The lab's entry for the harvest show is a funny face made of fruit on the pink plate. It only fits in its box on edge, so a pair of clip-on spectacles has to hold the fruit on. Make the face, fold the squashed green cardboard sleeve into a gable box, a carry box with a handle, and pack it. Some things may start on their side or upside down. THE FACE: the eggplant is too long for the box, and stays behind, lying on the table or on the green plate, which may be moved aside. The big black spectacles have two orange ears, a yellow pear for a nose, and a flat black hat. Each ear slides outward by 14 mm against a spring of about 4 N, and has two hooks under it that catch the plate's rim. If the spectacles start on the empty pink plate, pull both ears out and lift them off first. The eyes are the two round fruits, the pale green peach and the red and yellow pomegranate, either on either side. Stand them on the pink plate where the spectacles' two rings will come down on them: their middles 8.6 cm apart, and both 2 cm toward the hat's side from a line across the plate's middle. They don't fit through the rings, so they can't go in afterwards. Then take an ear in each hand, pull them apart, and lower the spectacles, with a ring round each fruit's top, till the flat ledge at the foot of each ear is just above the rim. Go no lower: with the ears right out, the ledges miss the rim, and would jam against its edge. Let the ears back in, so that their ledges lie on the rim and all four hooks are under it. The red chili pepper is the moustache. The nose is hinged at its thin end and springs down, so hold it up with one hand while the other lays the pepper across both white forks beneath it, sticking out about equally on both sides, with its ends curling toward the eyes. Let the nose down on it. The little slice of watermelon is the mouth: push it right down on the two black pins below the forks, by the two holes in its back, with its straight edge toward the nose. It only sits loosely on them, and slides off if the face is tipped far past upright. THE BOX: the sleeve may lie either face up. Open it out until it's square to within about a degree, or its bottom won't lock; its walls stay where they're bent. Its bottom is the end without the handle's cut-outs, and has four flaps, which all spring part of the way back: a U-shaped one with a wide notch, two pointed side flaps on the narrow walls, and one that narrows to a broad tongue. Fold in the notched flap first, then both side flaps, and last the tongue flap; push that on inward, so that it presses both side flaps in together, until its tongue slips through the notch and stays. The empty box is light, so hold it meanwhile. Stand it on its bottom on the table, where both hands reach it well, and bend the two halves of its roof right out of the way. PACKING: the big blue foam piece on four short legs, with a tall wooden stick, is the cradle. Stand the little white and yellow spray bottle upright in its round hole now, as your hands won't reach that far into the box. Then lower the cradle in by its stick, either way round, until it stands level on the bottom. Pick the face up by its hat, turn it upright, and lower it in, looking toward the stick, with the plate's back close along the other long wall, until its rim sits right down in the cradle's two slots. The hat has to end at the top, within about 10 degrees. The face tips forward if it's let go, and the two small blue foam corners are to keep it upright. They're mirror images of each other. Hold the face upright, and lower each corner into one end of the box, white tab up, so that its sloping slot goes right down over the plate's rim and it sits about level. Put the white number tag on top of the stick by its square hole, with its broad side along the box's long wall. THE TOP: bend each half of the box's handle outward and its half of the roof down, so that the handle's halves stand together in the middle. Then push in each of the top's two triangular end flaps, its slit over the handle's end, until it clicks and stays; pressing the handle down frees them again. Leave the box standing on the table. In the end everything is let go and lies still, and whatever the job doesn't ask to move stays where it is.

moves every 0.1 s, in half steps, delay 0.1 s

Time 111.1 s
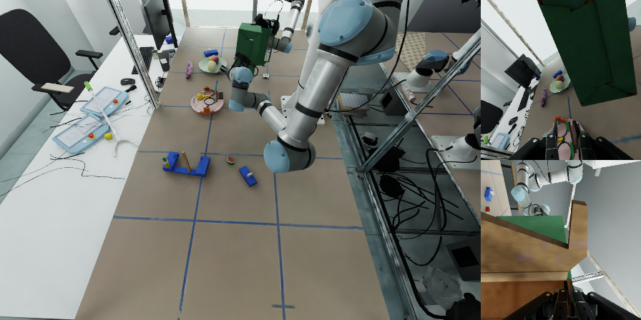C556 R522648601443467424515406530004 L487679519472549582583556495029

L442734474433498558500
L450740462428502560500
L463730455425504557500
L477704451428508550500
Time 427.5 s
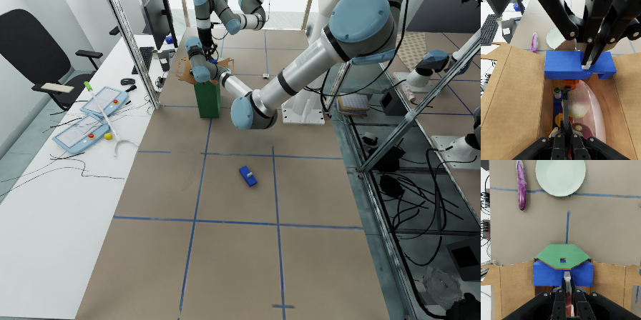C556 R456679555500600495600500501010 L449696532499589546600501502008

R499510504
R499510504
R498510502
R498510502
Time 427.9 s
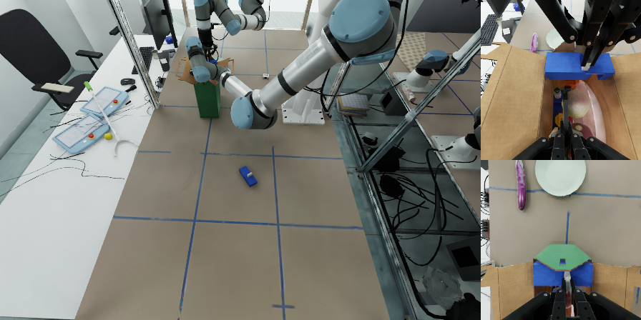C556 R456680555500600495600500501010 L449696532499589546600501502008

R498510502
R499510504
R499510504
R501510504
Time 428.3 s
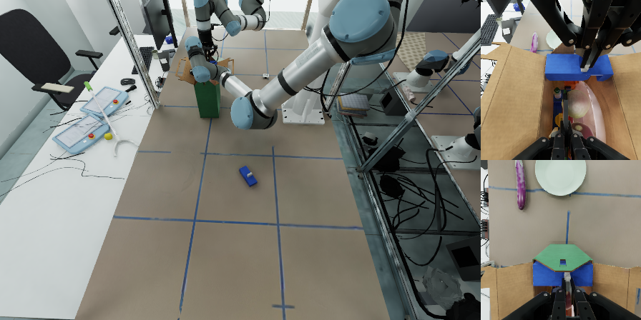C556 R456681555500600495600500501010 L449696532499589546600501502008

R501510504
R501510504
R499510504
R499508504
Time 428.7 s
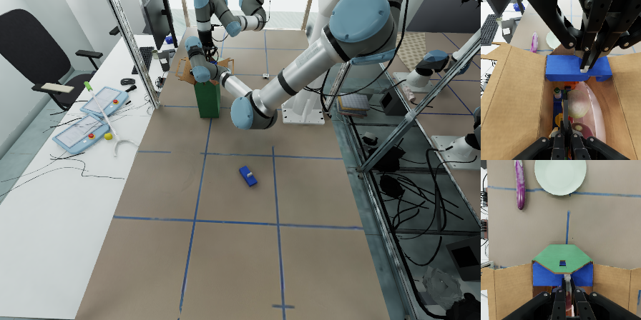C556 R456682555500600495600500501010 L449696532499589546600501502008

R499508504
R499508504
R499510504
R499510504
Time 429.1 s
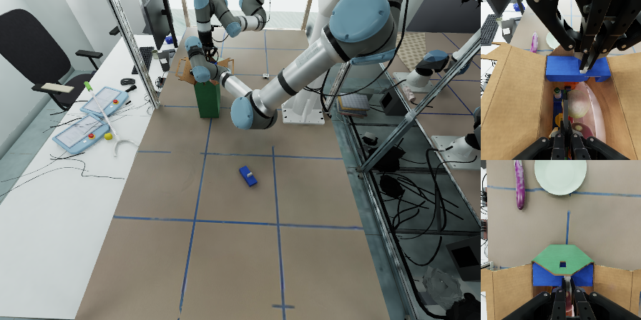C556 R456683555500600495600500501010 L449696532499589546600501502008

R499510504
R501510504
R501510504
R501510504
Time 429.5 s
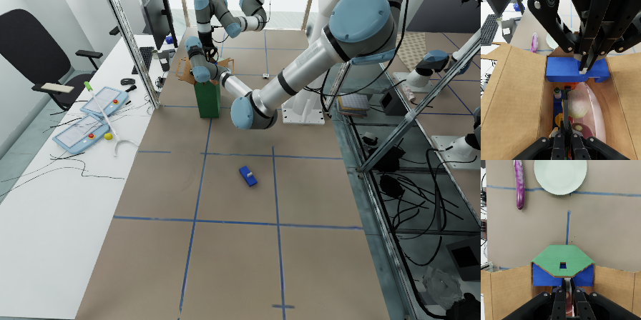C556 R456684556500600495600500501010 L449696532499589546600501502008

R498510502
R498510502
R498510502
R499510504
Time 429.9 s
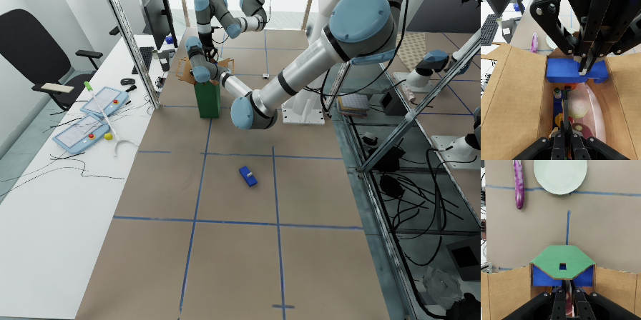C556 R456685556500600495600500501010 L449696532499589546600501502008

R499510504
R499510504
R501510504
R501510504
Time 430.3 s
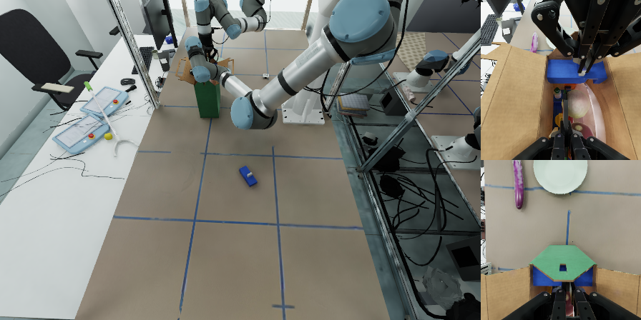C556 R456686556500600495600500501010 L449696532499589546600501502008

R500510502
R498510502
R498510502
R498510502
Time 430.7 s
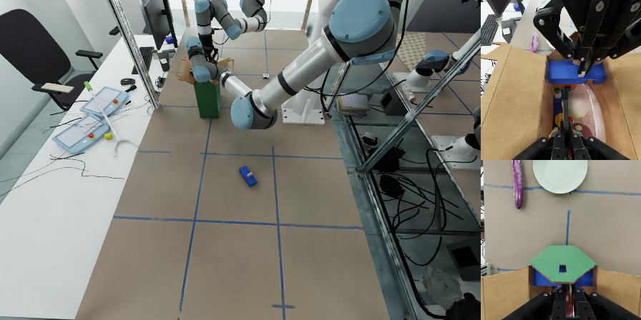C556 R456687556500600495600500501010 L449696532499589546600501502008

R499510504
R499510504
R501510504
R501510504
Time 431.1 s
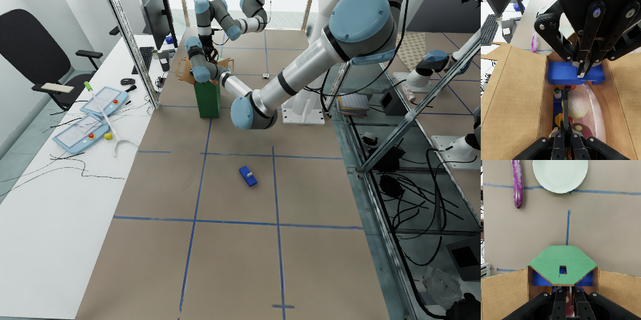C556 R456688556500600495600500501010 L449696532499589546600501502008

R500510502
R498510502
R498510502
R500510502
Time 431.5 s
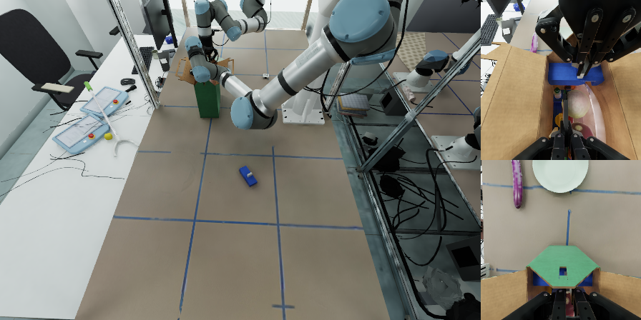C556 R456689556500600495600500501010 L449696532499589546600501502008

R500510502
R500508502
R501508504
R501508504
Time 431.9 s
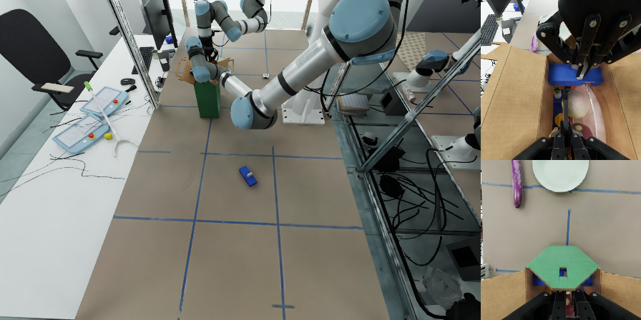C556 R456690556500600495600500501010 L449696532499589546600501502008

R501510504
R501510504
R500510502
R500510502
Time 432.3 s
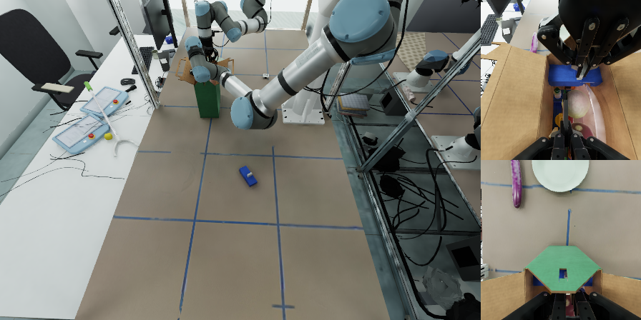C556 R456690556500600495600500501010 L449696532499589546600501502008

R500510502
R500510502
R500510502
R500508502
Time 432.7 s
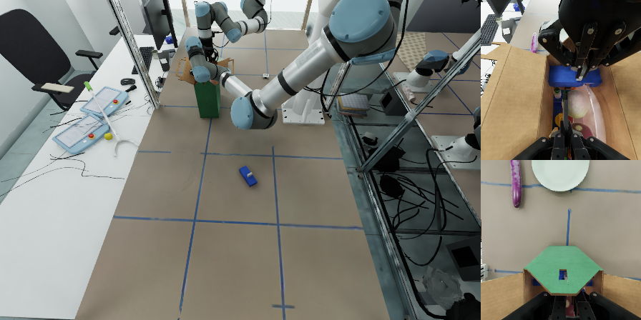C556 R456691556500600495600500501010 L449696532499589546600501502008

R501508504
R500500500
hold
R500498500
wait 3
R500498500500500500515
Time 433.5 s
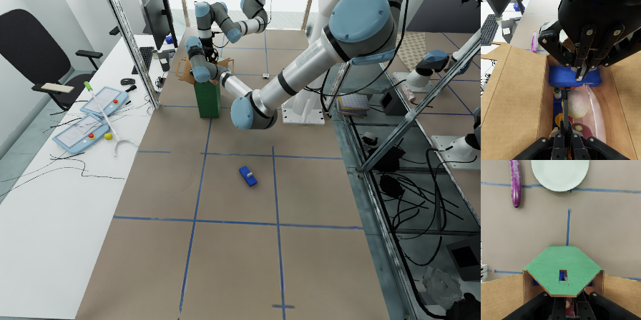C556 R456691556500600495600500501010 L449696532499589546600501502008

R500498500500500500515
R500498500500500500515
R500498500500500500515
R500500502500500500512
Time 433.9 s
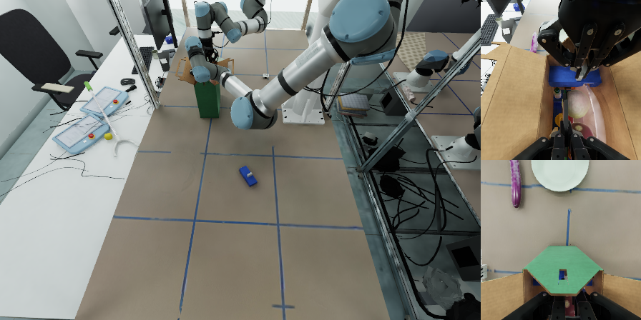C556 R456691556501600495600499501019 L449696532499589546600501502008

R498500502
hold
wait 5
R498456502
R500410500
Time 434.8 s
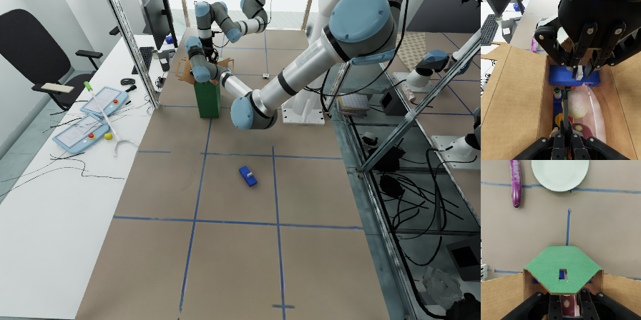C556 R456691556501600495600499501025 L449696532499589546600501502008

R500368500
R502338498
R502324498498500500518
R504316497498500500518
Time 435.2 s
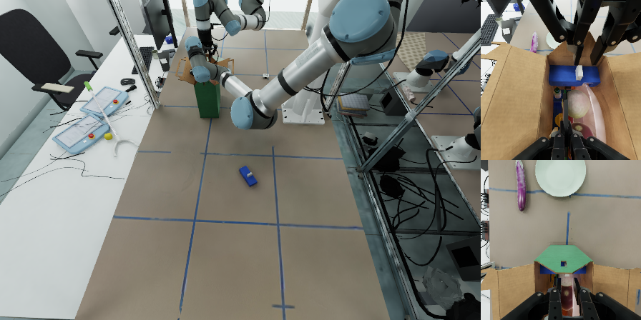C556 R455678556501600495600499501025 L449696532499589546600501502008

R504358497500500500540
R504356497500500500540
R504354499500500500533
R502384500500500500523
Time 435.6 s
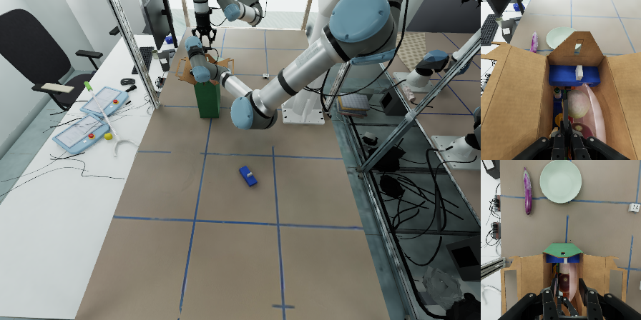C556 R455659556501600495600499501048 L449696532499589546600501502008

R502416500500500500514
R502450498
R502474498
R502486498
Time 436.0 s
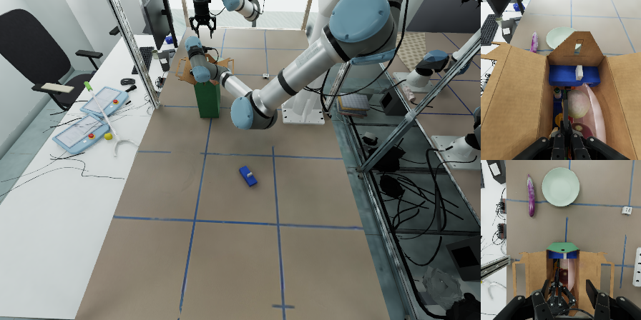C556 R455647556501600495600499501067 L449696532499589546600501502008

R502494498
R502496498
hold
hold
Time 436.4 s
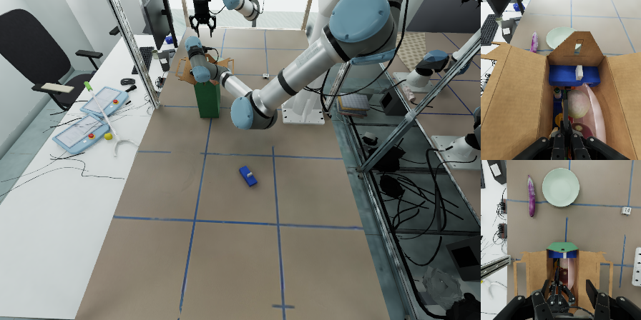C556 R456646556501600495600499501067 L449696532499589546600501502008

R500502502498498502500
R497508508496492503500
R493520521495484505500
R489534536491474505500
R485546553487462510500
R485556569484450512500
